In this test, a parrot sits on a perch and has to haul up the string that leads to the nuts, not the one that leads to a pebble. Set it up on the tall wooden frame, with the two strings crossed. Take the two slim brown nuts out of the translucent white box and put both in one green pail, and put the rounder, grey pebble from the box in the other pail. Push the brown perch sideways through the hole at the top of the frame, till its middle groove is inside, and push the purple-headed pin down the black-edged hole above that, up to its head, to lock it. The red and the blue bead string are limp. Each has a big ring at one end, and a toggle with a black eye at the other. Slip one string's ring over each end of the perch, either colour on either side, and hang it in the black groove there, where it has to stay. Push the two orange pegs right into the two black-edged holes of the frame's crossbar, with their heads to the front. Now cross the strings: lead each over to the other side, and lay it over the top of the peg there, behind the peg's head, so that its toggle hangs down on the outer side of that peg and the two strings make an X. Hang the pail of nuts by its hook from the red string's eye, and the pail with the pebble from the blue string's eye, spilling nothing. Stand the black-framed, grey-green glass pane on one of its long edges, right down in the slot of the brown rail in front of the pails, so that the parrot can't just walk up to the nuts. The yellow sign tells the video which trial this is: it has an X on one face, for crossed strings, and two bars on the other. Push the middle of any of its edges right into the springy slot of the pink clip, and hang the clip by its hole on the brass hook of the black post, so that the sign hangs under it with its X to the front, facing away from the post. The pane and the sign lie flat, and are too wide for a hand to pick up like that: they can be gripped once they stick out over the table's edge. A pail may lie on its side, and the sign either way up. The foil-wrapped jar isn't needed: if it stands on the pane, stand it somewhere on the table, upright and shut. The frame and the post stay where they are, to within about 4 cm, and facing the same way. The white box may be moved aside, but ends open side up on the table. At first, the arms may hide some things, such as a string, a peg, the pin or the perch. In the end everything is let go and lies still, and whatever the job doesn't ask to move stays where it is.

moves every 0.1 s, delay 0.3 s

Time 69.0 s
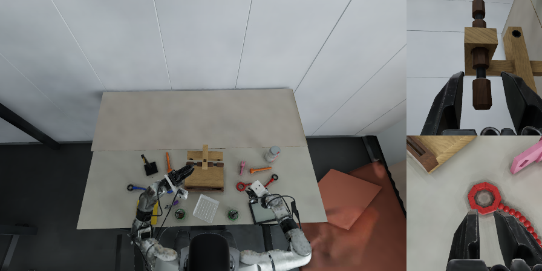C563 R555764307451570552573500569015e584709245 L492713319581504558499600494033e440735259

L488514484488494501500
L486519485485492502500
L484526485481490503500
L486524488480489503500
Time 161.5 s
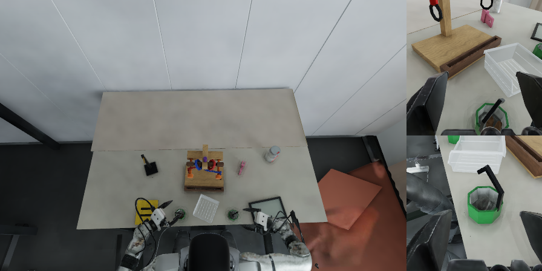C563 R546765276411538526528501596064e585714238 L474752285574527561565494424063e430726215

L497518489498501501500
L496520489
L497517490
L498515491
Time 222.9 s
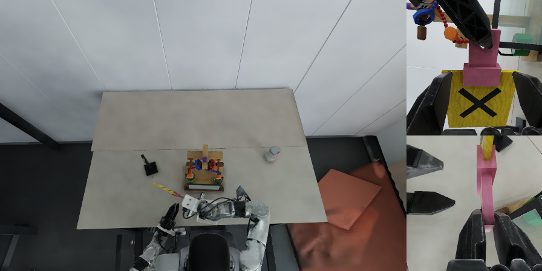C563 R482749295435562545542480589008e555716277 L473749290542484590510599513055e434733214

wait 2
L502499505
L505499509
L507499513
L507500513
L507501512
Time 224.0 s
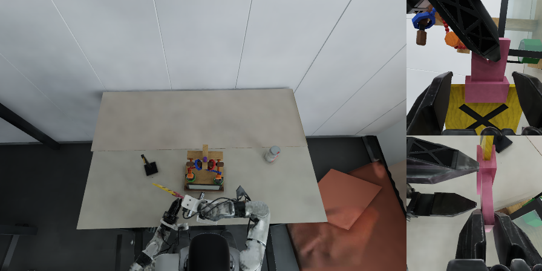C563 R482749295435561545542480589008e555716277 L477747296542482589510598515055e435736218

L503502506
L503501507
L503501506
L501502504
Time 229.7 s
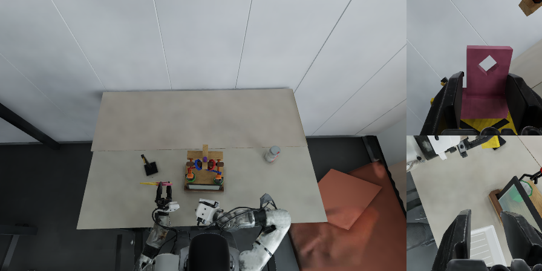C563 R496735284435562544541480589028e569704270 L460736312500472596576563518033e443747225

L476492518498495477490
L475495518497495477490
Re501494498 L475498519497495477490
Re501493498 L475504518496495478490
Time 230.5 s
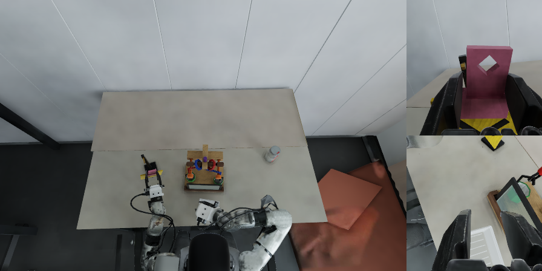C563 R496735285435561545541479589028e569702269 L444732325475485596595517527033e448751236

L494508505500499494490
L495505505501500495490
L496502504501500496490
L497502504501500496490
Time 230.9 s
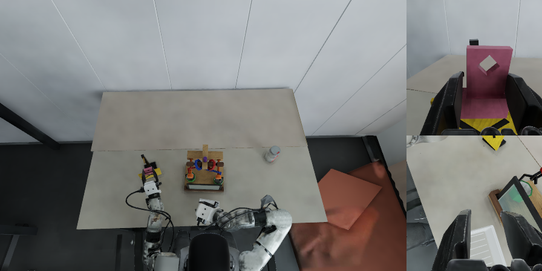C563 R496735284435562544541480589028e569702269 L440737327470493595595506531033e449752239

L498502504501500496490
L498501504501501497490
L500498503
L501496503
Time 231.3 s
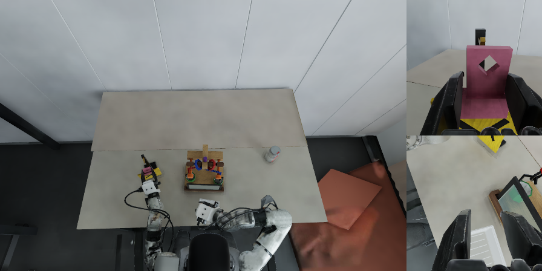C563 R496735284435562544541480589028e569702269 L438740328468495595595501532033e450752239

L501494502
L501494502
L501494502
L501495502
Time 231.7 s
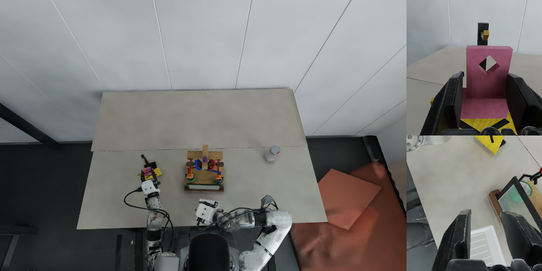C563 R496735284435561544541480589028e569702269 L437741329468497595595500532033e451752240

L501497501
hold
hold
hold
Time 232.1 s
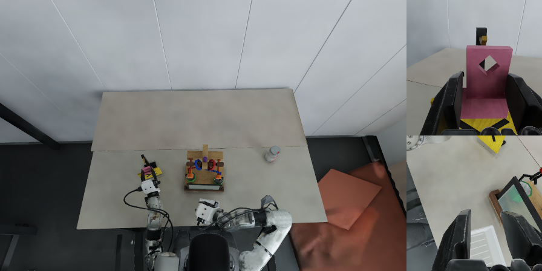C563 R496735284435561544541480589028e569702269 L438740329469495595595499531033e451752240

L499496503502500500490
L498492506504501501490
L497490508505501502490
L495490508506501502490
L497494505504501501490
L497497502
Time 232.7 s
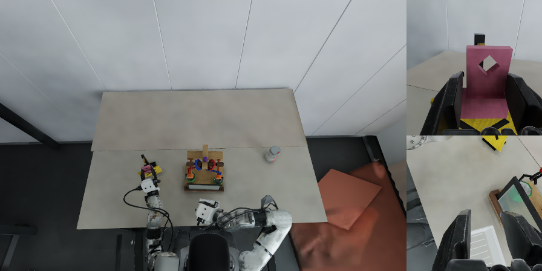C563 R496735284435561544541480589028e569702269 L438738330470492595595498530033e451752241

hold
hold
hold
hold
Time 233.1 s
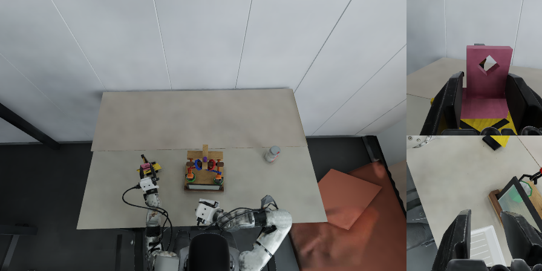C563 R496735284435561544541480589028e569702269 L437736332471488595596497529033e450751243

L499500501
L498500502500499501490
L497500503
L497500503
L498500503
L498500504
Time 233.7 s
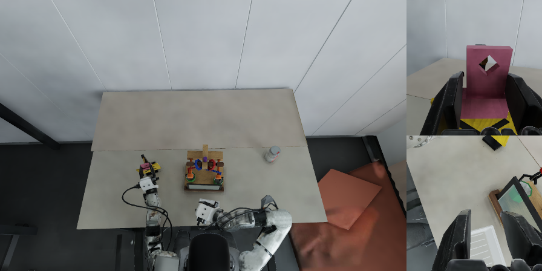C563 R496735284435561544541480589028e569702269 L437736333471488595596498529033e450751244

L498500504
L498501504499500501490
L498502504498500500490
L498502505497500500490
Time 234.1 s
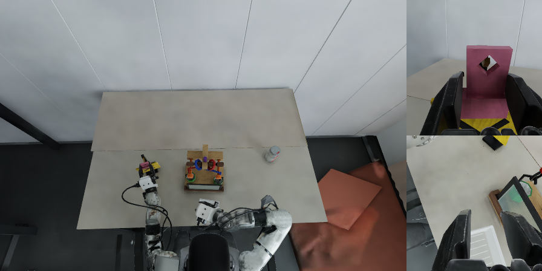C563 R496735284435561544541480589028e569702269 L436736334470488595596498529033e450751245

L499504506495500498490
L498505506494500498490
L498506507494500497490
L497505507494500497490
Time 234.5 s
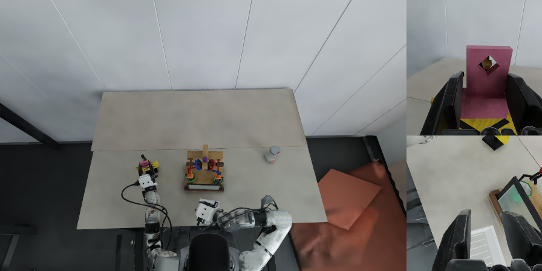C563 R496735284435561544541480589028e569702269 L435736335471489595596499529033e450750246

L498505505496500497490
L498504502
L500503500
hold
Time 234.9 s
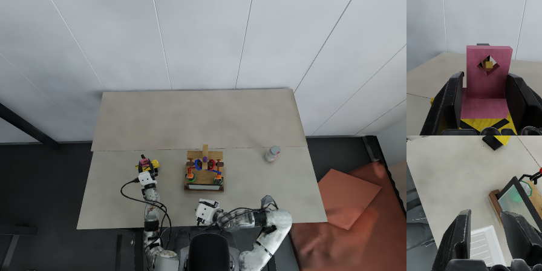C563 R496735284435561544541480589028e569702269 L435737338471495596596499529033e449749248

hold
L501501500499500499521
L501501500500500500521
L501500500500500500515
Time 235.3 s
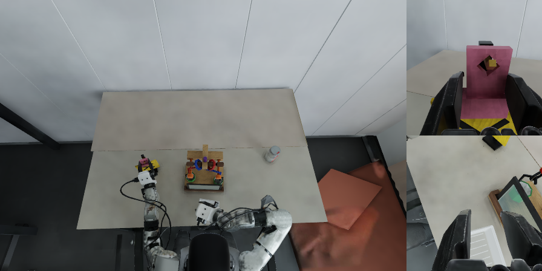C563 R496735284435561544541480589028e569702269 L434737338471497596596499529033e449749249

hold
hold
hold
hold
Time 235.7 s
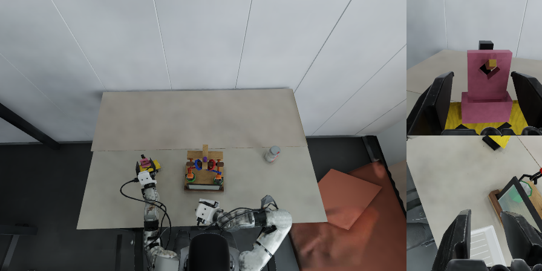C563 R496735284435561544541480589028e569702269 L434737338470497595596499530053e449749249

R514499496499503502500 L502501497
R529499491498506504500 L502501494
R531498489498506504500 L502501493
R521497489498502504500 L504501488
R516497492498501504500 L505501484
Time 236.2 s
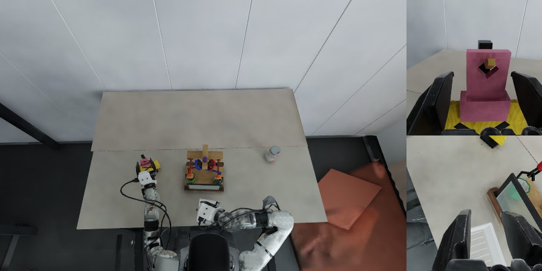C563 R500736285436562546545481587028e571701266 L435737337470497595596499529053e449749248

R518498495498503504500 L508501476
R517498494499503504500 L510500472
R515496496500502504500e511528477 L512500468
R515491500504502503500 L513498466
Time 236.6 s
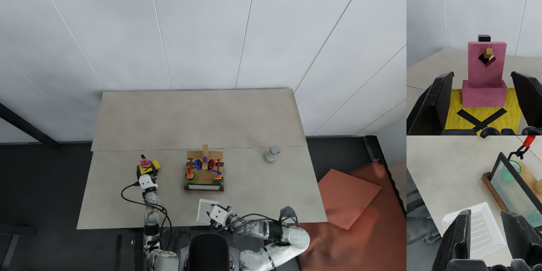C563 R510736281437561549551485585028e581701253 L436738333470497595595499530053e449750243

R515486505506502502500 L513499465
R515490503504503502500e505496473 L513498464
R521493505502504502500e505502469 L509498477
R524492506502505504500 L505496490
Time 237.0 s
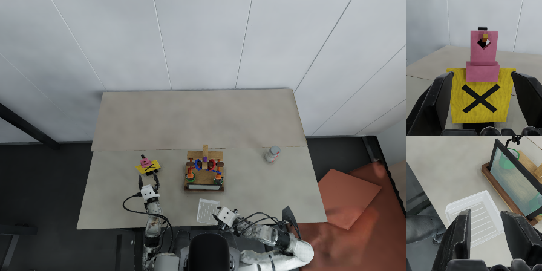C563 R515737279436560548555492583028e584708243 L439739321470497595595499530053e449752233

R531490512502507506500 L501498498
R539492515501509505500
R537497514499508503500
R537500516497507504500 L499501498
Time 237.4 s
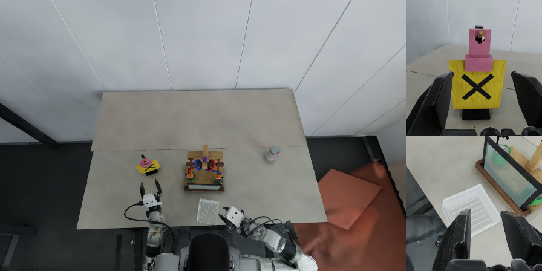C563 R522736279435557551560496580028e586712233 L442738314471497596596498529053e450752226

R537502518496507506500 L499501499
R537503520495508507500
R538506519495505509500
R535508516495503510500
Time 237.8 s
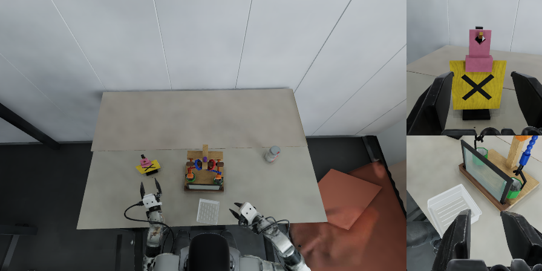C563 R534734284436553556566501575028e584721227 L442738314471496596596498529053e450752226

R533510513495502510500
R521508508496501506500
R515508499497499504500
R512508492497497503500
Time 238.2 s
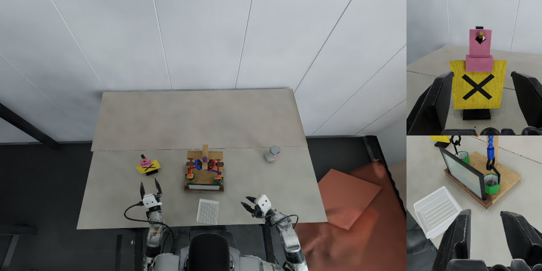C563 R546735291433548557570513570028e583724225 L442738314470496595596499529053e450752226

R512507490498497503500
R510504491499498503500
R508502493500498503500
R507502494
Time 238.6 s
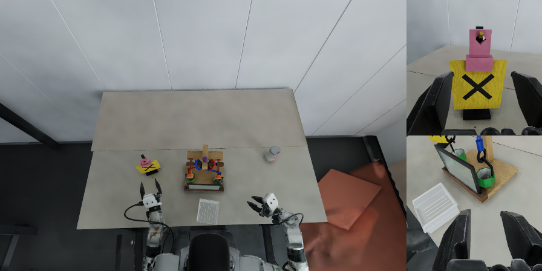C563 R552738290430546555568520570028e583724224 L442738314470497595596499530053e450752226

R507502494500499502500
R507503494499499502500
R507502494
R505501496
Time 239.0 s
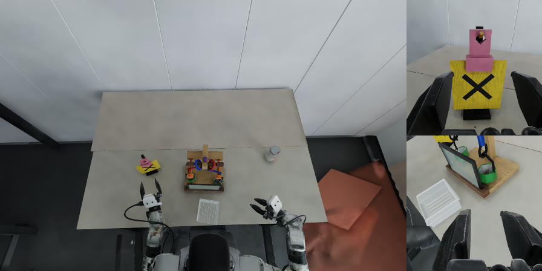C563 R555739288428544553566522572028e583725222 L442738314470497595596499530053e450752226

R502500497
R500499498
R500500498
R500500498
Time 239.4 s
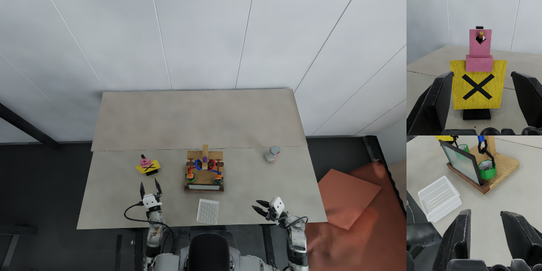C563 R557740287427543553565524572028e582725220 L442738314470497595596499530053e450752226

R500500498
hold
hold
hold
hold
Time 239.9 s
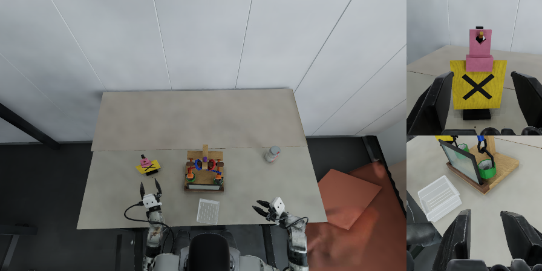C563 R557740287427543553566524572028e582725220 L442738314470497595596499530053e450752226

hold
hold
hold
hold
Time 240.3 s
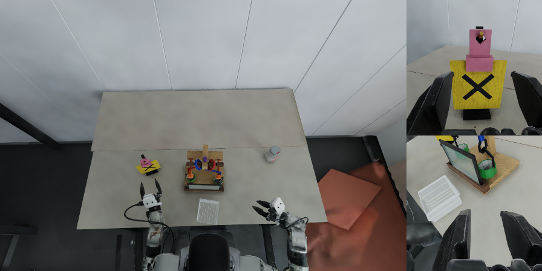C563 R557740286427543553566524572028e582725220 L442738314470497595596499530053e450752226

hold
hold
hold
hold
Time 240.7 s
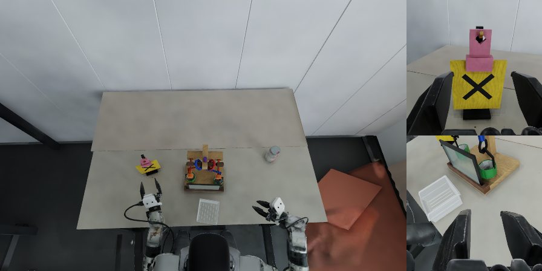C563 R557740286427543553565524572028e582725220 L442738314470497595596499530053e450752226

hold
hold
hold
hold
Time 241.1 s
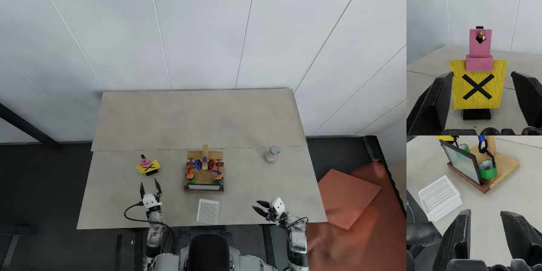C563 R557740286427543553565524572028e582724220 L442738314470497595596499530053e450752226

done
